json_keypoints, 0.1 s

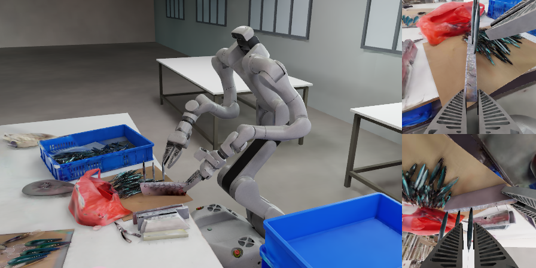R 474 92 140, 63 45 -63, -63 77 -9, 22. L 410 172 42, 65 -29 -70, -41 -91 0, 25. Base. Camera 1011 1639 895, -40 -85 -34, -91 42 0
{"right": {"points": [398.7, 38.4, 216.6, 487.8, 75.7, 142.3, 461.1, 108.1, 138.6]}, "left": {"points": [332.6, 207.2, 126.3, 401.1, 151.7, 41.8, 419.7, 193.2, 41.9]}, "base": [0.0, 0.0, 0.000]}

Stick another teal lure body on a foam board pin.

{"right": {"points": [404.4, 14.8, 223.4, 497.2, 55.2, 155.5, 466.3, 82.0, 142.7]}, "left": {"points": [332.7, 207.2, 126.3, 402.4, 154.5, 41.7, 418.5, 190.4, 41.8]}, "base": [-0.2, 0.3, 0.000]}
